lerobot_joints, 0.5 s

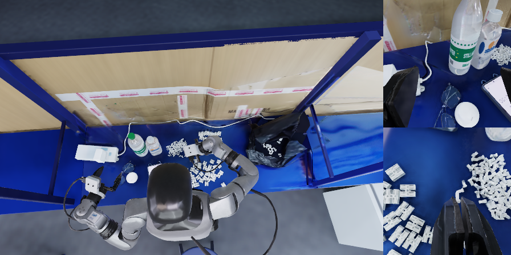R joints -45 -47 47 -4 12 15 58, 246 -36 60, -5 65 -76, 96 24 13, 4. L joints 17 20 75 -39 -21 46 -80, 163 281 181, 89 -36 -29, -37 -93 4, 80. Camera -34 -40 1026, 40 -2 -91, -7 -100 0
{"right_j1.pos": -45.2, "right_j2.pos": -47.3, "right_j3.pos": 47.2, "right_j4.pos": -4.4, "right_j5.pos": 12.0, "right_j6.pos": 14.8, "right_j7.pos": 58.1, "right_grip.pos": 5, "left_j1.pos": 17.5, "left_j2.pos": 19.9, "left_j3.pos": 74.5, "left_j4.pos": -39.5, "left_j5.pos": -21.2, "left_j6.pos": 46.4, "left_j7.pos": -79.9, "left_grip.pos": 100}

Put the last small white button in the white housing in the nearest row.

{"right_j1.pos": -59.9, "right_j2.pos": -45.2, "right_j3.pos": 56.5, "right_j4.pos": 9.5, "right_j5.pos": -5.8, "right_j6.pos": -16.8, "right_j7.pos": 71.4, "right_grip.pos": 0, "left_j1.pos": 17.5, "left_j2.pos": 19.9, "left_j3.pos": 74.5, "left_j4.pos": -39.5, "left_j5.pos": -21.2, "left_j6.pos": 46.4, "left_j7.pos": -79.9, "left_grip.pos": 100}
